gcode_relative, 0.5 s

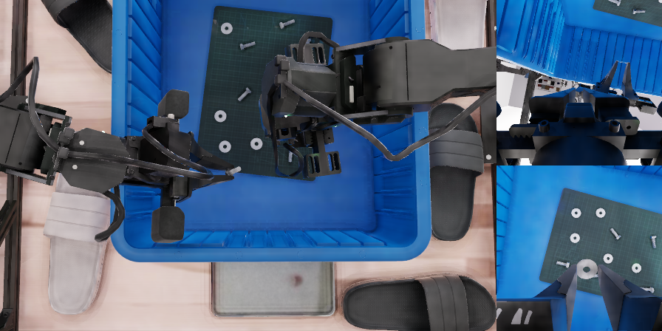R -7 -53 166, -2 37 -93, 99 13 3, 20. L -87 37 234, -8 -90 -43, 98 -1 -18, 10. Camera -118 -7 861, 6 2 -100, 0 -100 -2

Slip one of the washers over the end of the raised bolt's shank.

T1 G91 G1 X-61.7 Y-7.3 Z75.6 A11.9 B11.7 C-5.4 S0.0
T2 G91 G1 X0.0 Y0.0 Z0.0 A0.0 B0.0 C0.0 S0.0
